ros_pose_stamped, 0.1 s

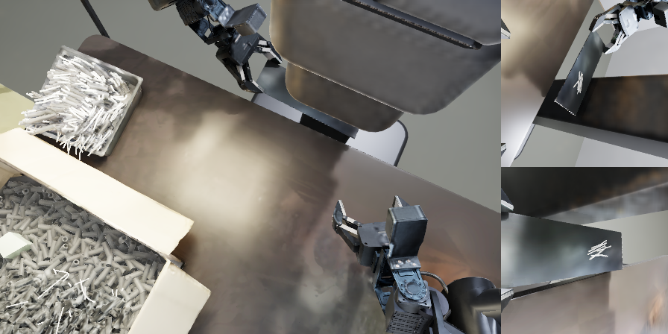R -100 -159 25, 5 77 -63, 100 -6 0, 76. L 92 122 118, -73 -42 -55, -50 87 0, 95. Camera 305 -7 849, -24 -11 -96, -44 90 0
right_pose: {position: {x: -0.0999, y: -0.1590, z: 0.0250}, orientation: {x: -0.658, y: -0.619, z: -0.314, w: 0.292}}
right_gripper: {position: 0.0760}
left_pose: {position: {x: 0.0923, y: 0.1223, z: 0.1177}, orientation: {x: 0.228, y: -0.849, z: 0.121, w: 0.460}}
left_gripper: {position: 0.0952}

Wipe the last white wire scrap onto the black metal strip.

right_pose: {position: {x: -0.0982, y: -0.1782, z: 0.0455}, orientation: {x: -0.678, y: -0.597, z: -0.324, w: 0.281}}
right_gripper: {position: 0.0345}
left_pose: {position: {x: 0.0923, y: 0.1224, z: 0.1177}, orientation: {x: 0.228, y: -0.849, z: 0.122, w: 0.460}}
left_gripper: {position: 0.0963}
